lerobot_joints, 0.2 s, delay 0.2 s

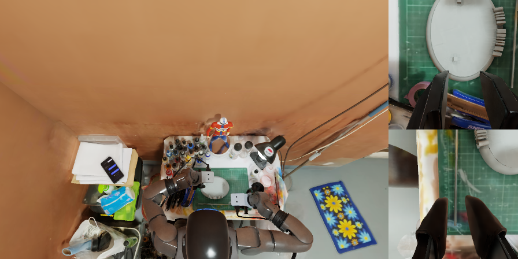R joints 7 -84 6 -46 15 36 56, 138 -171 82, -2 37 -93, 100 -3 -3, 18. L joints -67 38 -60 -12 -27 63 -45, 237 -10 87, -4 -46 -89, -100 3 3, 30. Camera 41 38 1110, 43 -1 -90, -3 -100 -1
{"right_j1.pos": 7.0, "right_j2.pos": -83.8, "right_j3.pos": 6.3, "right_j4.pos": -45.9, "right_j5.pos": 15.1, "right_j6.pos": 36.1, "right_j7.pos": 55.7, "right_grip.pos": 21, "left_j1.pos": -66.5, "left_j2.pos": 37.7, "left_j3.pos": -59.8, "left_j4.pos": -12.1, "left_j5.pos": -26.7, "left_j6.pos": 63.1, "left_j7.pos": -45.2, "left_grip.pos": 36}

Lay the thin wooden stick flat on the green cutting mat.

{"right_j1.pos": 7.1, "right_j2.pos": -83.7, "right_j3.pos": 5.3, "right_j4.pos": -43.2, "right_j5.pos": 15.2, "right_j6.pos": 36.1, "right_j7.pos": 55.7, "right_grip.pos": 22, "left_j1.pos": -67.5, "left_j2.pos": 37.6, "left_j3.pos": -59.5, "left_j4.pos": -12.0, "left_j5.pos": -26.6, "left_j6.pos": 62.9, "left_j7.pos": -45.3, "left_grip.pos": 37}
